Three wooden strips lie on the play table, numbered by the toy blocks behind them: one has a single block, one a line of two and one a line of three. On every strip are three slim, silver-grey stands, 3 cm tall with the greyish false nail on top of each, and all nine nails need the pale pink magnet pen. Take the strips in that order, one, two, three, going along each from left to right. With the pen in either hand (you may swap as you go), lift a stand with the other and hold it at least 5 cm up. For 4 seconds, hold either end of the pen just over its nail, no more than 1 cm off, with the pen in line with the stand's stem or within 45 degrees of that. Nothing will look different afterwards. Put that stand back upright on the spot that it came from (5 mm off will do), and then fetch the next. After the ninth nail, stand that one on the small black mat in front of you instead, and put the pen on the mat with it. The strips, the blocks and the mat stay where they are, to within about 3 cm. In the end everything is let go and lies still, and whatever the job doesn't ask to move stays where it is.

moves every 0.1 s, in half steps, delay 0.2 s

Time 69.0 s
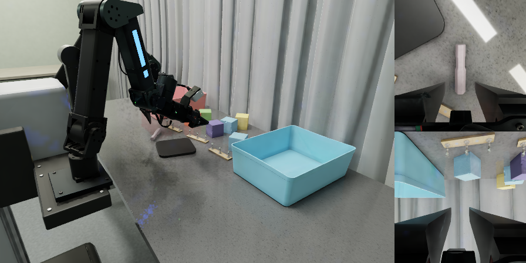C523 R509579461581545539456501590024 L453602518500600499402500517047

L506524538
L504516524
L505520509
L505526503
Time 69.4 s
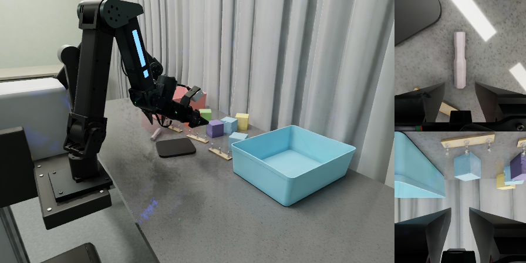C523 R509579461581545539456501590024 L454606525499600499402499519047

L504530501
L502518501
L500514500
L500516500
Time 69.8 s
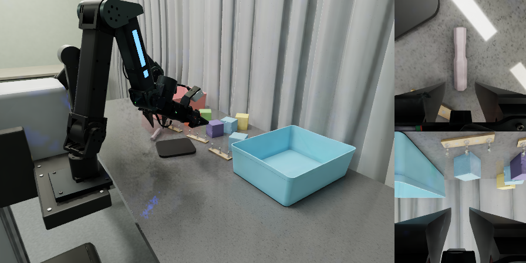C523 R509579461581545539456501590024 L454610525499600499402500519047

L500520500
L500514500
L499512498
L499514498
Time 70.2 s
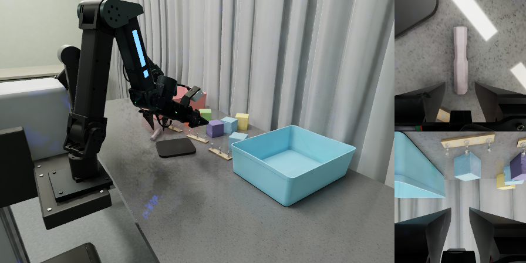C523 R509579461581545539456501590024 L454613525499600499402500519047

L500514500
L500508500
hold
hold
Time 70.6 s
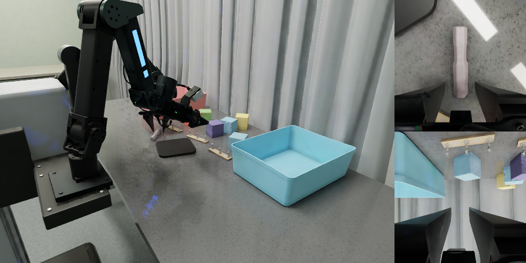C523 R509579461581545539456501590024 L454615525499600499402500519047

hold
L500502500499500498460
L500502500499500498460
L499500498500502500468
L501500498500502500479
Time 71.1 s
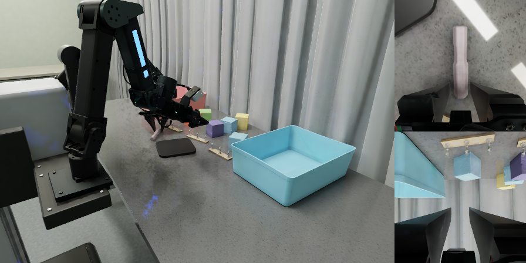C523 R509579461581545539456501590024 L454615525500600499402500519022

L502500499500500500479
L500500500500500500479
R500512508 L500482500
R500522516498498501500 L500464500
R502538531500496500500 L504444499501502496490
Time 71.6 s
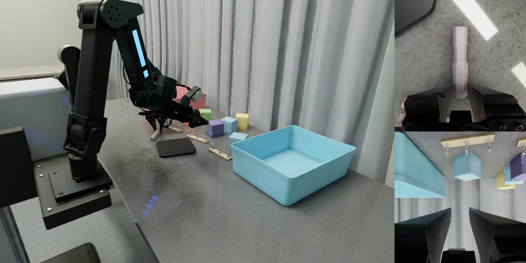C523 R508580461581545539456501590024 L454615525499600499402500520022

R503548543502494499500 L510434497500506492490
R502536531 L507454496500504494490
R503534532502494499500 L509472487500510492490
R503544543504492499500 L516478483498516486490
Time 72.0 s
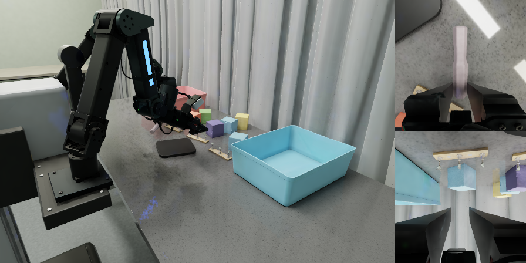C523 R508589466579546540454502589024 L456604525503600501402503522022

R500546539502492499500 L521476486500516484490
R500542537502492499500 L531474485500520475490
R502540539502492499500 L536472480500526471490
R500534531500494500500 L545470475501530466490
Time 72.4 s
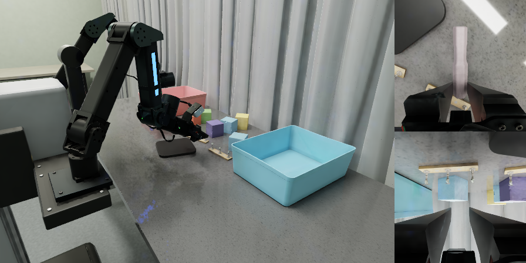C523 R509598472578545543452500588024 L458601523511599500406511531022

R497524521 L547468475503532464490
R499510513 L546466477503532464490
R499504504 L546466479501532465490
R501498502 L548464477501532465490
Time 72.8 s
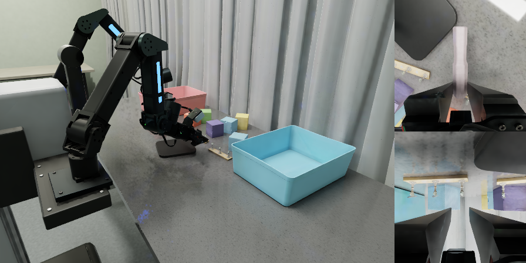C523 R509603477577546545450500586024 L464597519530595498417527548022

R501500502 L547464475503532464490
L547462475503532464490
L547462475502532462490
L545462475502532462490
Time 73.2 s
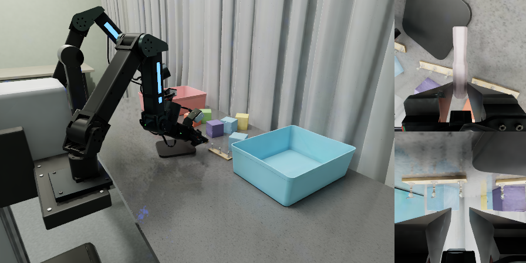C523 R509603477577545545450500586024 L471592515547588492434541563022

L545460475502534462490
L545458475502534462490
L545458473502534462490
L543460474502532462490
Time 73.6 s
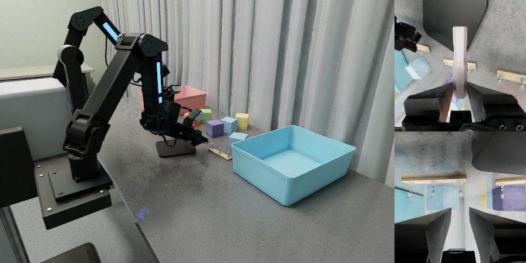C523 R509603477577545545450500586024 L478587511562577482457552574022

L541462474503534464490
L540462473503534464490
L541460474502534462490
L543456474504534462490
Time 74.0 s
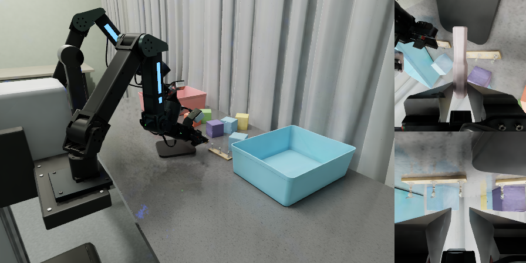C523 R509603477577545545450500586024 L485582507571564471482557580022

L541456474504534462490
L538456473502534462490
L538456471502534462490
L536456472502534462490
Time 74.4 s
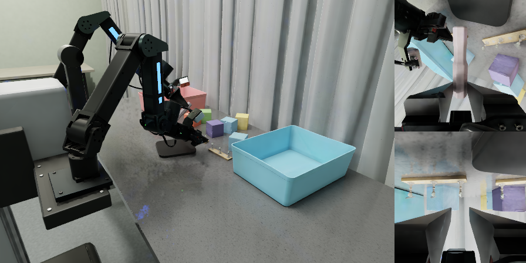C523 R509603477577545545450500586024 L492577503576549458509556582022

L534456472504536462490
L533458470504536462490
L531458469502536462490
L529460469502536462490
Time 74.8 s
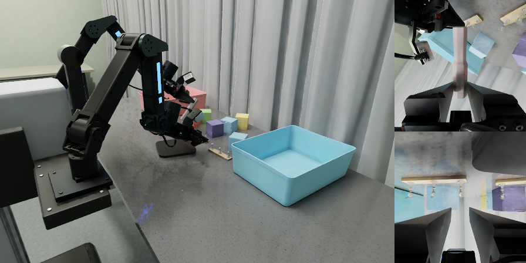C523 R509603477577545545450500586024 L499571499576534444536550579022

L529460469503536464490
L527460470503534464490
L525462468503534464490
L525464470503536464490
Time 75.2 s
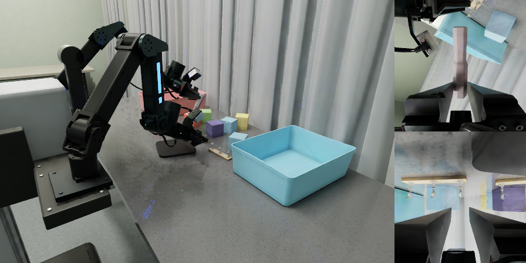C523 R509603477577545545450500586024 L506565495569520431559539570022

L523466471503536466490
L509476479502524477490
L507480481503522479490
L512478482503522479490
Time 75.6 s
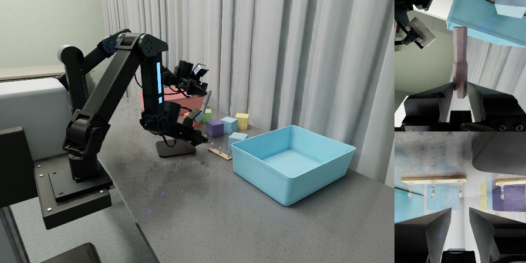C523 R509603477577545545450500586024 L511561491559509420576525559022

L510480483501522481490
L502486485501518487490
L501490487501514489490
L501490489501514489490
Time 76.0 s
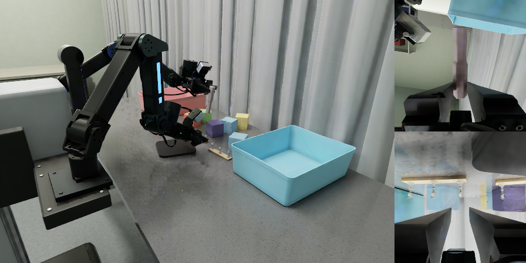C523 R509603477577545545450500586024 L514558489552504414584515552022

L503490489501516489490
L501490487499516490490
L501492487499514490490
L499492490500512492490
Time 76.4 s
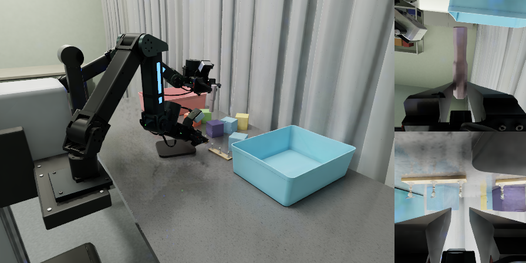C523 R509603477577545545450500586024 L516556488547501411588509546022

L498494492501510496490
L495498495501506498490
L493502496
L493502496
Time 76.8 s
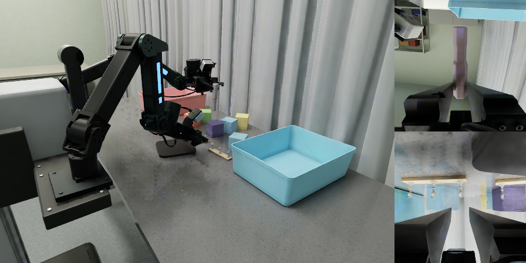C523 R509603477577545545450500586024 L517555487544500410590506543022

L495498495
L495498497
L495496497
L493496498
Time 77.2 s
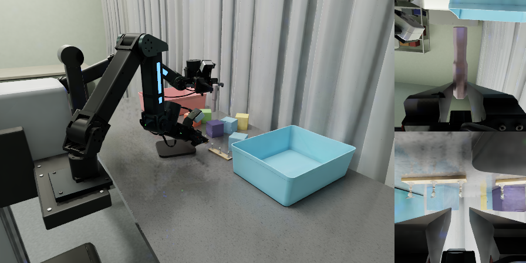C523 R509603477577545545450500586024 L517555487543500410590507543022

L493498498
L495498497
L495498495
L495498495
L493498498
R502510501 L493498498
R503522503 L493496498
R512528507 L495498497
R520524511 L495498497
R519514509 L493498496
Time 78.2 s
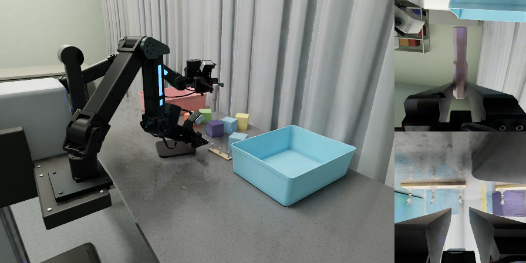C523 R510607477577546544450501586024 L517555487543500410590507543022

R515510510 L493498498
R515508510 L495496497
R515508508 L495496497
R512508507 L495496497
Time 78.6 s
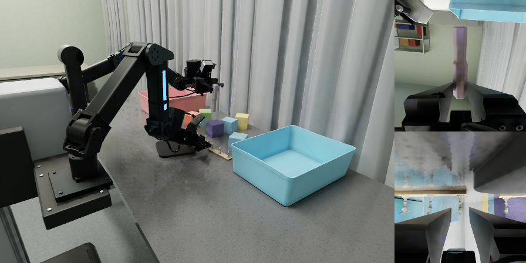C523 R513610479577545545450501586024 L517556487543500410590507543022

R509508504 L493496498
R509508504 L493496498
R512510505 L495496497
R510508506 L495496495
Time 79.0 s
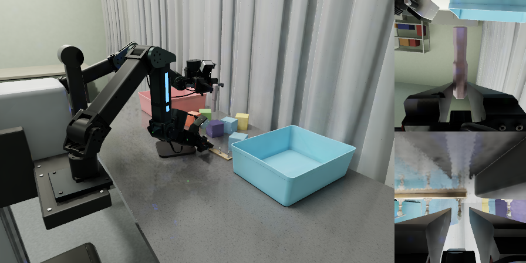C523 R515611480577545545450500586024 L517555487543500410590507543022

R504506501 L495496497
L493496498
L493496498
L495496497
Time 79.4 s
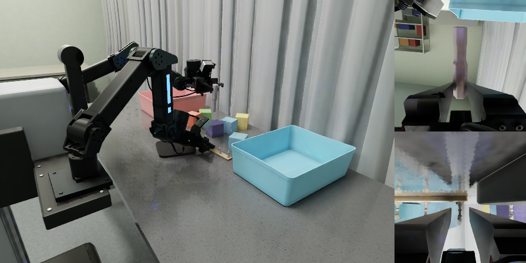C523 R516613481577546545450500586024 L517555487543500410590507543022

L495496497
L495496497
L495496497
L493498498
L493496498
L495498497
L495498497
L493498498
L493496498
R500500500501498498476 L495498497
R500500500501498498476 L495498497
R500498500500500500491 L493496496
L493498498
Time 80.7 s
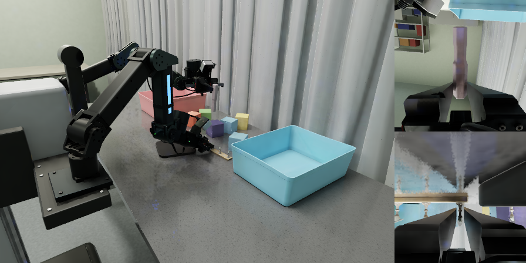C523 R516613481577544546449500586005 L517555487543500410590507543022

L495498497
L495496497
R500486500 L495496497
R500474500 L495496497
R501452502501500498496 L493496498
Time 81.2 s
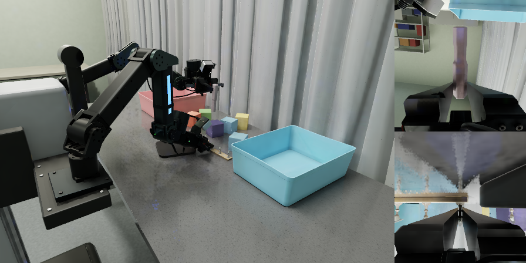C523 R516612481577545545449501586005 L517555487543500410590507543022

R501438504503500495496 L495498497
R503428518509496487496 L495498497
R503428526512496482496 L495498497
R501452518508496485496 L495498497
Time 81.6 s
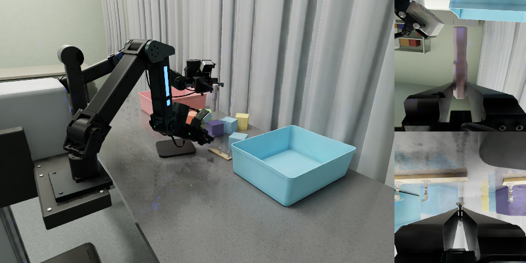C523 R517602483578542547448500585005 L517555487543500410590506543022

R503454518510498485496 L495498497
R505454517510498485496 L495498497
R503452520510496485496 L498498499
R502464514507498488496
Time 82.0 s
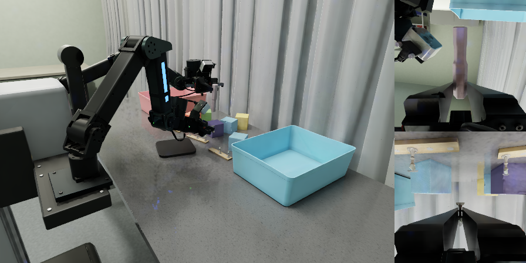C523 R517594486579533551446500584005 L517555487543500409590506542022

R503466510506500492496
R502468508505500495496
R503468505
R503476503
